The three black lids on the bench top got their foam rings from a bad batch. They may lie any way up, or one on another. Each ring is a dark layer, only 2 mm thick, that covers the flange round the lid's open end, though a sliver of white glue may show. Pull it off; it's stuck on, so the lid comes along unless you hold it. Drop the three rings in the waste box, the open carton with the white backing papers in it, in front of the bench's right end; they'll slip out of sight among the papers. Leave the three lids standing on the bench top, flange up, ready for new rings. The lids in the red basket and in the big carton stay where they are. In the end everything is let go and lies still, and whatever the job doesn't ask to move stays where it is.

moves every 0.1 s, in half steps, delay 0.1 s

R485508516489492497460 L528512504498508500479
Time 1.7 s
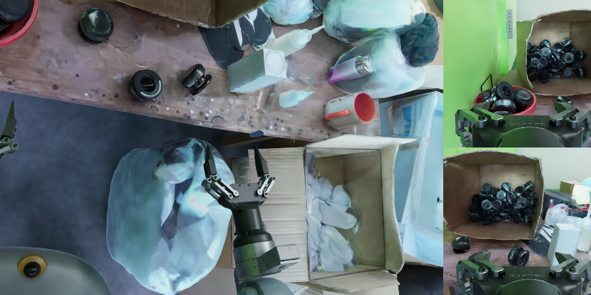C557 R616679284496528596600500505103e616658123 L509676298524524594597501475104e479659136

R470516530478484495460 L553524508497516503479
R465504541478480493460e588528574 L564532509495518503485e446510542
R463504542478480493460e595526586 L564532509495518503495e443510547
R465506541477480491464 L566532509495518503500
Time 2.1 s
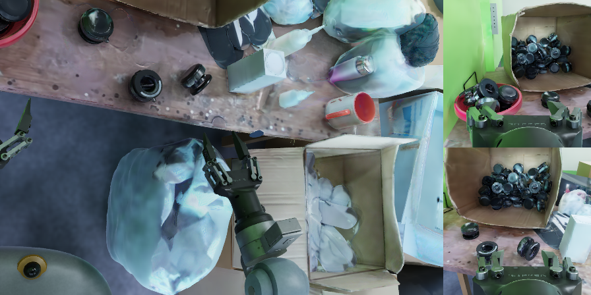C557 R610683290487543589599498515055e628661133 L519680299533527590594502465084e474661142

R463510542476480493477 L564532509495518503500
R467512541476480493491 L564532509495518503500
R474530535470478485500e739358691 L562532510495518503500e479516550
R485526530474482486500e654378662 L564532509495518503500e480516554
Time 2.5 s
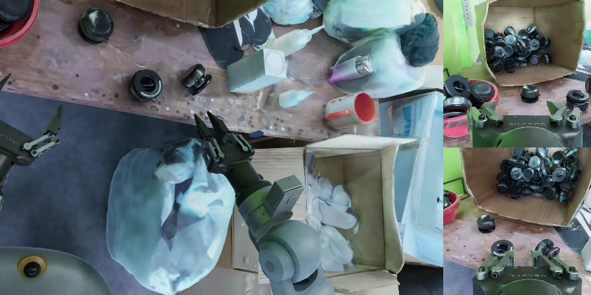C557 R601685297476557579596500529026e658655157 L533686301544531584588502453083e470664151

R496516528483488488500e579414615 L562532510495518503500
R492510525488490493500 L564532509495518503500
R487508522488490495500 L560532510495518503500
R491506521489492497500e525446570 L562532510495518503500
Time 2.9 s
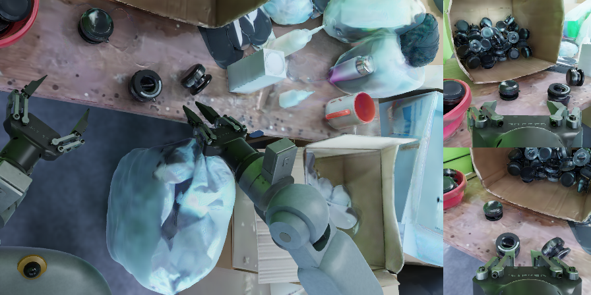C557 R598688302473569567592499539026e677638181 L547692303554535576581502442083e468668161

R496506519491494496500e521450561 L560534510495518503500
R498504519493494496500 L562534510495518503500
R494504518493494496500 L560534510495518503500
R493506514493494498500 L558530509495516503500
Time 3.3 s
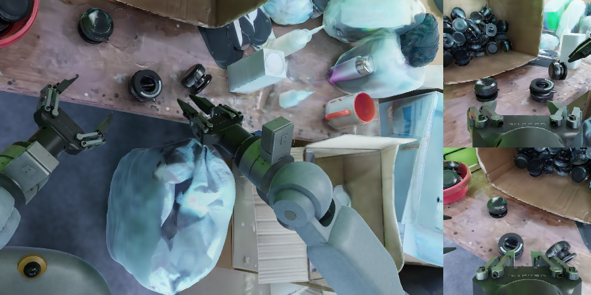C557 R595689305471574561590500544026e680629193 L560698304563539567573501431083e469671172

R495504514495496497500 L547526509495514503500
R498506509495498497500e504468534 L539520507497510503500
R498502507e506468525 L520512506
R503500505 L519512502498506500500
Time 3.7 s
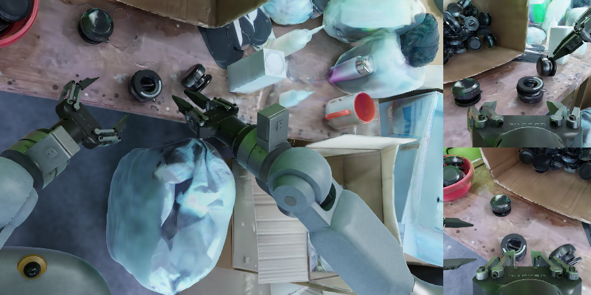C557 R594690306470576557589500546026e681624200 L569703306568542561567501425083e471673181

R505500503 L519512504498506500500e494500526
R504502501 L517510504498506500500
R504502501e508468515 L515508503
Re509460519 L511508503499504502500
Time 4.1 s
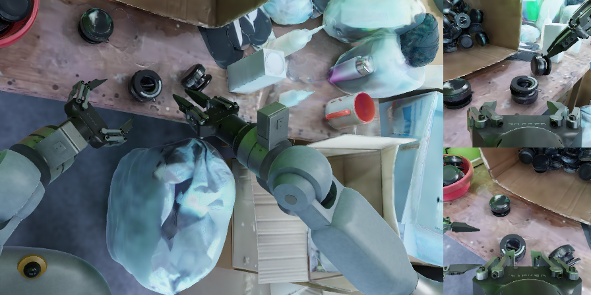C557 R594690307470577557589500546026e682621202 L573705306570543557563500423083e471673185

R505500503 L515508501
L513506503500504500500
L515508503
Re505468513 L507504504
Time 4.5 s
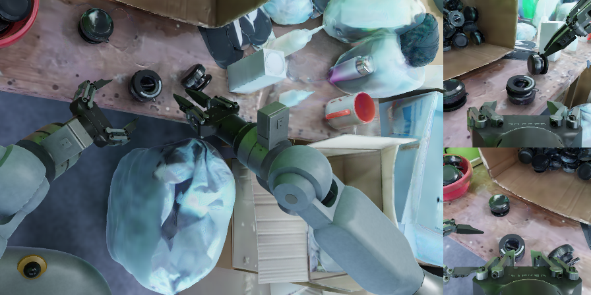C557 R594690307470577557589500546026e682618203 L576706306571544555561500421083e471674188

Re505470513 L504502501e494498510
R504498501 Le494498508
hold
hold
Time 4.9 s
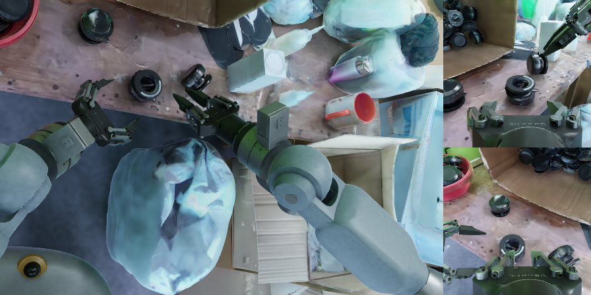C557 R594690307470577557589500546026e683615205 L577706306571544555561499421083e471673189

hold
hold
hold
hold
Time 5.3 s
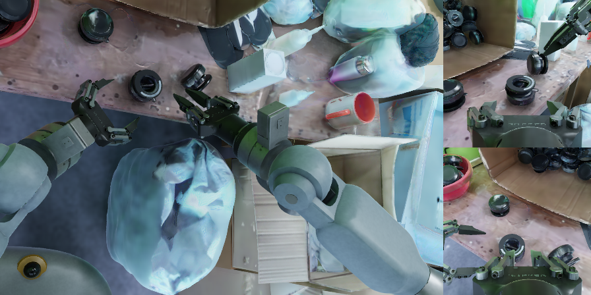C557 R594690307470577557589500546026e683614205 L577707307571544555561500421083e471673189

hold
hold
R495516512 L520512516500502500500
R488530526 L542524531
R485540530 L545526532
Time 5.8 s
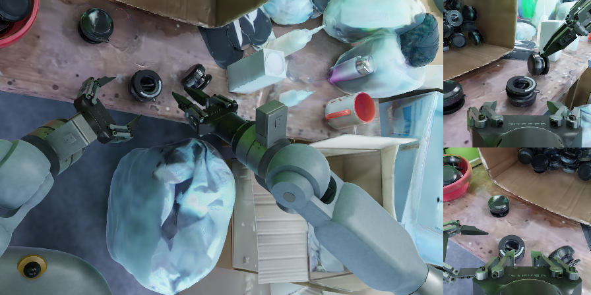C557 R593692309470576557589500546026e682615207 L579708309572543555561500421083e473674191

R487542530498500500500e481500542 L535526526
R490544525e483496541 L524520523
R492542529 L522516515e506498532
R494538520 L517512512e497496530
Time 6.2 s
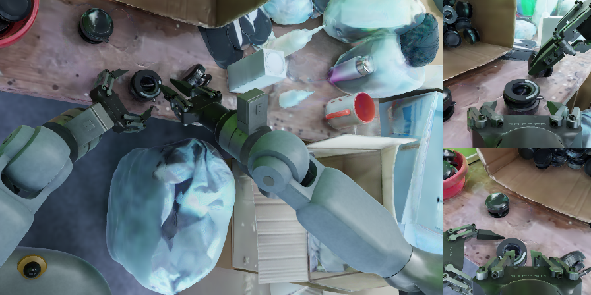C557 R590700314470577557589501546026e678617213 L586711314572543554561499420083e479675197

R498534509 L513512509
R500526502 L505508505499500502460
R500522500e495488515 L502506501499500502460
R498512500500498500474e497486513 L502502500500500500460
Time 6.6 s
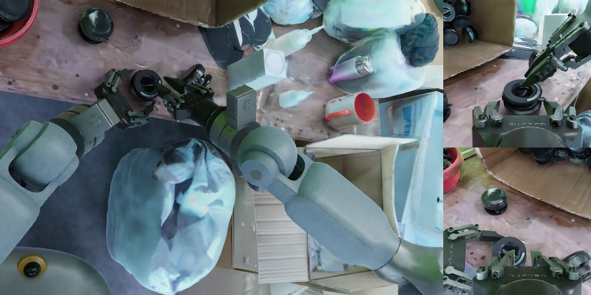C557 R590705316470576557589501546026e676618216 L588713316572544554560500420067e479675201

R501508498498498499474 L502500500500500500460e491496506
R503508497498500499485 L501502498500500500460e491496506
R499506494498500499490 L501502498500500500460
R499506494498500500490
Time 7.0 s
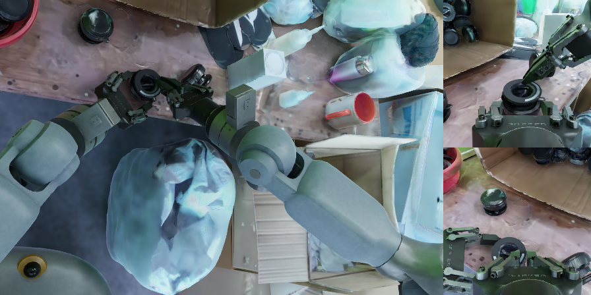C557 R590706317470576557589500546011e676617217 L588713316571544554561500420061e479674202

R499506494498500500490
R499496494
R499488496
R497474497
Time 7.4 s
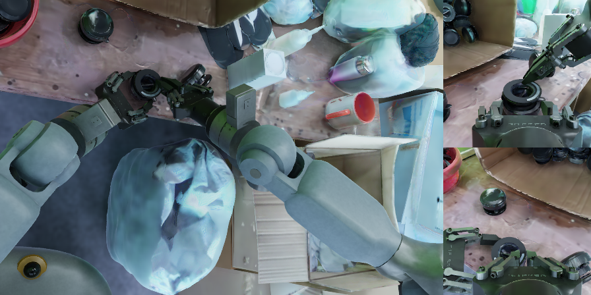C557 R590706317470577557589500546011e677616217 L589713316572544554561500420061e478674202

R494460499 L497500503
R509446494e519460491 L495500503e486494512
R527442493e524450482 Le483492514
R526456498
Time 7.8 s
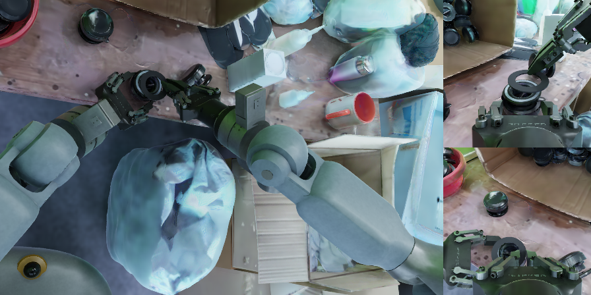C557 R592699315470578556589501546011e679612216 L588713316571544554561499421061e477674203

R517470494
R520476489
R523476492
R516478496e510470489
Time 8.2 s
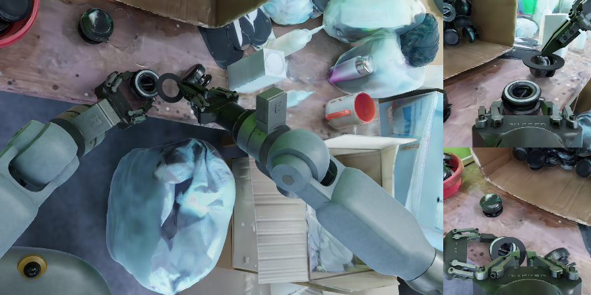C557 R597694312470578556589501546011e682607212 L588713316571544554561500421061e477674203

R512480497e507470494
R512482499 Le488494511
R510484498 Le487494513
R508484498
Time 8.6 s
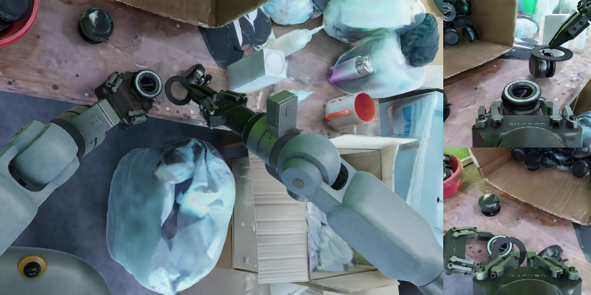C557 R600692311470577556589501546011e684603210 L588713316572544554561499421061e476673204

R510486498
R506488501e503478497
R503490503e502480501
R499490504
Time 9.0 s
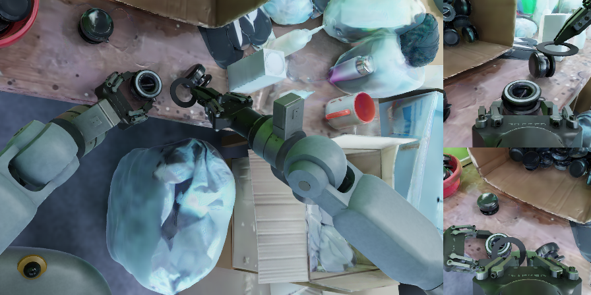C557 R602691310470578556589501546011e685601208 L588713316572544554561500421061e475673205

R497492503
R497494503
R499494502
R499494502
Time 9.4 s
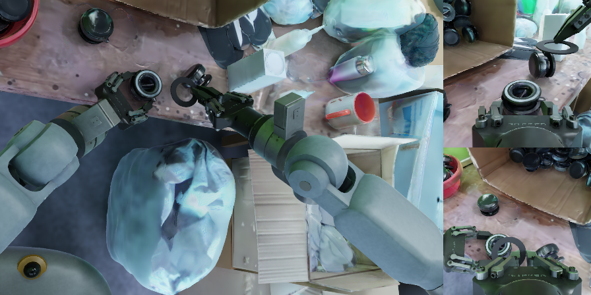C557 R602690310470577556589501546011e685600209 L588713316572544554561500421061e475673205

R500496502
hold
hold
hold
R526500490502504500490 L500498500500500500523
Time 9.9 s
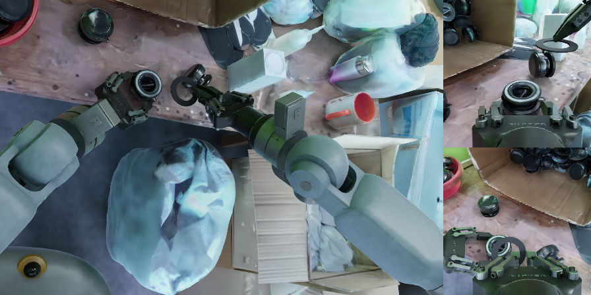C557 R601689311470577556589501546011e685600208 L588713316572544554561500421061e475673205

R552502477502508500490 L500496500500500500523
R564506466500510500490 L487474491503494497520
R558506466500510500490 L473452480509488494507
R558506468500510500490 L470438478510486491500
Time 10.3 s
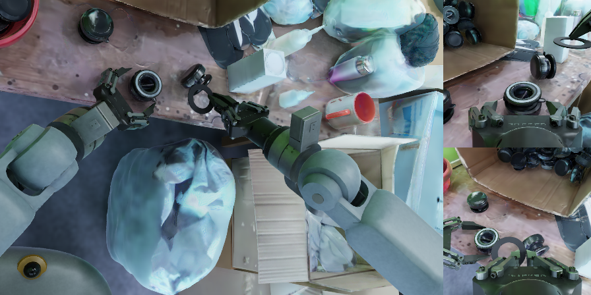C557 R612689307474576559591500541011e688598199 L586711315570543557563500422081e473673202

R558506468500510500490 L474432486512484489500
R562506467500510500490 L463444507514482488500
R560506467500510500490 L449468520512482489500
R560506467500510500490 L438486531510482491500
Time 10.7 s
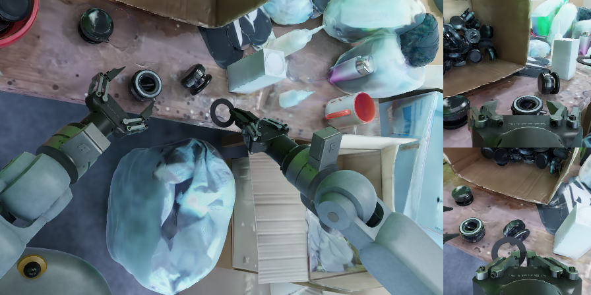C557 R625689301478576562594500533011e690595188 L579700314565532569572502431082e470673192

R558504468500510500490 L438494533510484491500
R560504467500510500490 L449500527507488494500
R560506467500510500490 L460504522505490497500
R560506467500510500490 L467498518505490495500
